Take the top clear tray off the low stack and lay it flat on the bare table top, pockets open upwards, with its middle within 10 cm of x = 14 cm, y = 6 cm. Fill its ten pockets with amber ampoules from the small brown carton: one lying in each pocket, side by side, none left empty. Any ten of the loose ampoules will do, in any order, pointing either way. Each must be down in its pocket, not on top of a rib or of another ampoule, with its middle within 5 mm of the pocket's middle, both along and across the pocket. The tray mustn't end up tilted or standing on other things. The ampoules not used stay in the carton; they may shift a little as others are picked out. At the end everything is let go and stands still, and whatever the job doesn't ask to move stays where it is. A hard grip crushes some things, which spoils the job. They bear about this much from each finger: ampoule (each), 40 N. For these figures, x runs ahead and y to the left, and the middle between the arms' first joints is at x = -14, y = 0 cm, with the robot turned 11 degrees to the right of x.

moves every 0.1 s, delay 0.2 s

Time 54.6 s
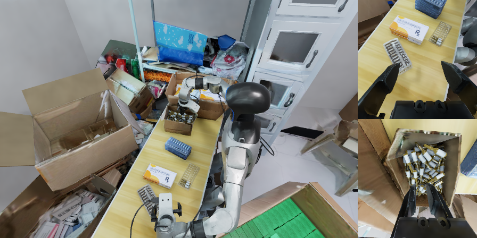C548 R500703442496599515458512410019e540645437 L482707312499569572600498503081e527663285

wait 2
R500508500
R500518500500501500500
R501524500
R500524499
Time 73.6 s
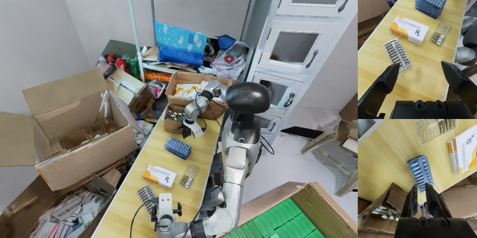C548 R502701397485598486420480443014e540651436 L482706312499569572600498503082e527663285

R484491561487516498500
R485506552491513499500
R488514546494510500500
R491515533497506501500
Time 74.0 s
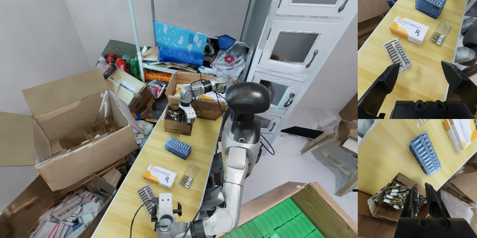C548 R498697418487596474410478462014e548648440 L482706312499569572600498503082e527663285

R493512527499504502500
R496505518
R497500511
R498497506
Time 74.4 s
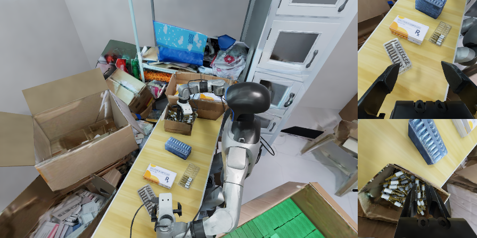C548 R496703427487594470408477469014e546652439 L482706312499569572600498503082e527663285

R498497505
R498497504
R498497504
R498497504
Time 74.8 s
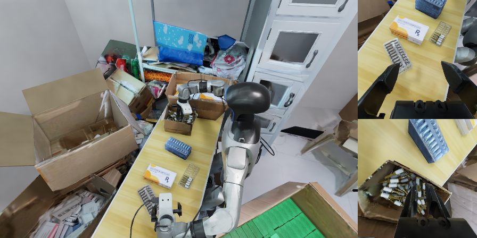C548 R496704428486594470408477469014e546652439 L482706312499569572600498503082e527663285

R499497503
R499497502
R499498500
hold
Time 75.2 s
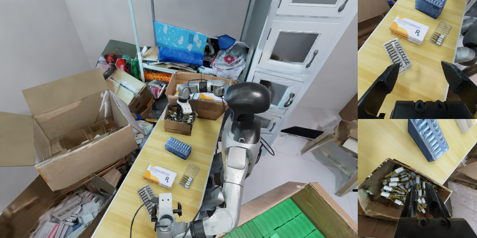C548 R496703429486595471408477470014e546652439 L482706312499569572600498503082e527663285

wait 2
R500507498
R499514497
R500520497
R502523498
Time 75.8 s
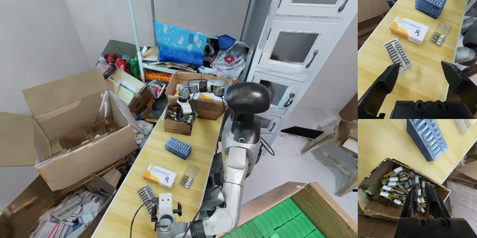C548 R495703429484594470408475470014e546652439 L482706312499569572600498503082e527663285

R503521500
R503519500
R503517501
R503516501
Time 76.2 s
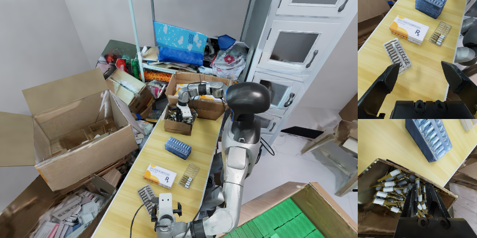C548 R495709428484594470408475470014e545655438 L482706312499569572600498503082e527663285

R503513500
R503512500
R503509500
R504507500
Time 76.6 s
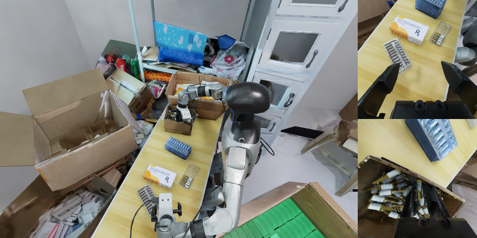C548 R494713428483594470408475471014e544657438 L482706312499569572600498503082e527663285

R504506499
R504505499
R504505500
R504505500
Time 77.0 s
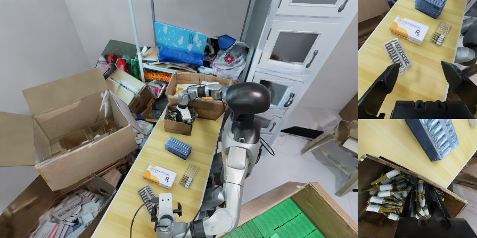C548 R494714428483594471408475471014e544657437 L482706312499569572600498503082e527663285

R503503500
R501502500
hold
hold
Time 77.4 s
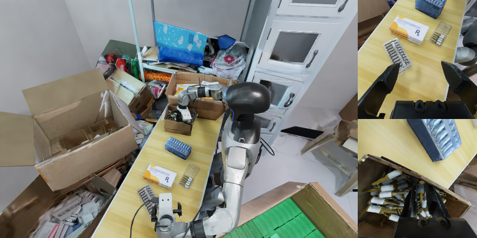C548 R495715428485594471408476470014e544658437 L482706312499569572600498503082e527663285

hold
hold
R500501499500499499493
R501501499500499499493
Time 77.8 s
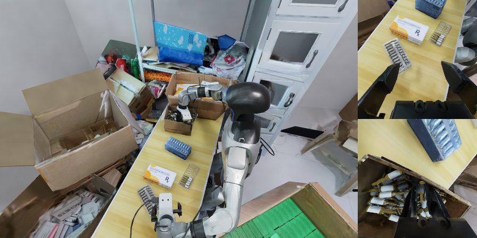C548 R495715428485594471408476470014e544658437 L482706312499569572600498503082e527663285

R500500500
hold
hold
hold
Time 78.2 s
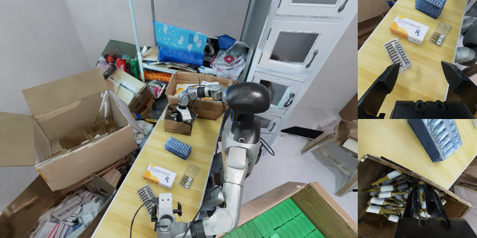C548 R495715428485594471408476469009e544658437 L482706312499569572600498503082e527663285

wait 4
R500493501
R501487502
R500473504
R498461506
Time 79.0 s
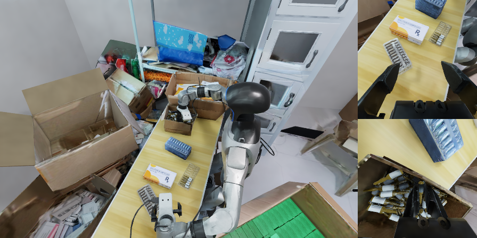C548 R496715429487595471408478469009e544657437 L482706312499569572600498503082e527663285

R500454492500493501500
R503453478501486499500
R508468453502478497500
R512483437503475496500
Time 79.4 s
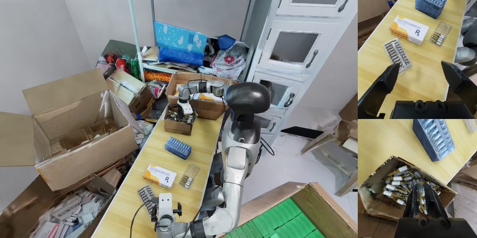C548 R498703429491596472409481464009e545652439 L482706312499569572600498503082e527663285

R515494427504475495500
R515497426504476495500
R515499429505479495500
R514499431504481496500
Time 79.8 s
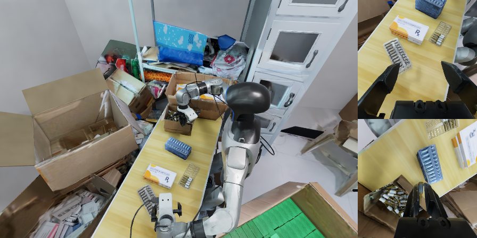C548 R501697408505597475423487438009e541649437 L482706312499569572600498503082e527663285

R514506432504484497500e462498466
R513513434504487498500e463499458
R512527440503490498500
R512537445502491497500
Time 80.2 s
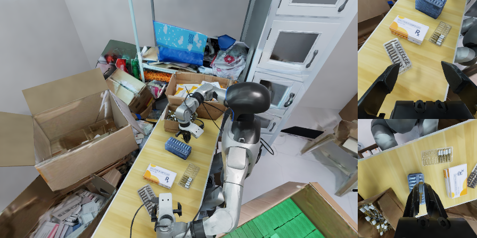C548 R507698381516597482441495420009e528651426 L482706312499569572600498503082e527663285

R505542457502494500500
R502544465502496501500
R500542475
R499539480
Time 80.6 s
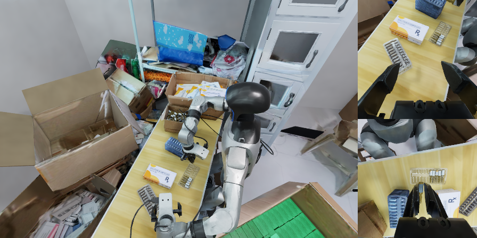C548 R512711362523596487452500412009e519657410 L482706312499569572600498503082e527663285

R498533487
R497529491
R497521495
R498515497
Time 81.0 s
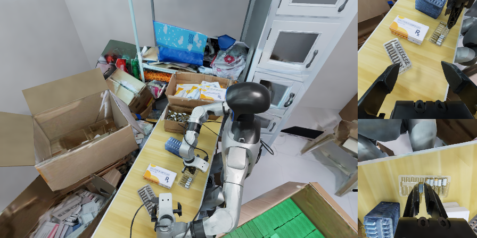C548 R513725355523597488452501412009e519664401 L482706312499569572600498503082e527663285

R499507497
R500503497
R500500496
R501499495
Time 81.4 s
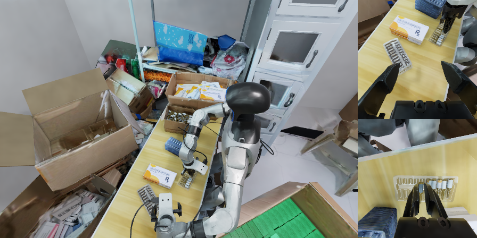C548 R512730356522597489451501413009e520667399 L482706312499569572600498503082e527663285

R501499495
R500499496
R500499497
R500499497
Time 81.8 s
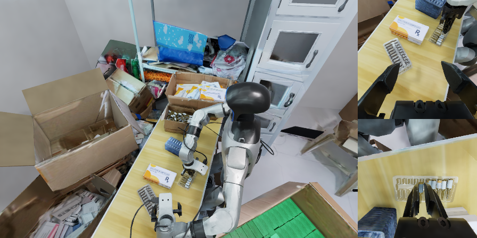C548 R512730355521597489451501413009e520667399 L482706312499569572600498503082e527663285

R500499498
hold
hold
hold
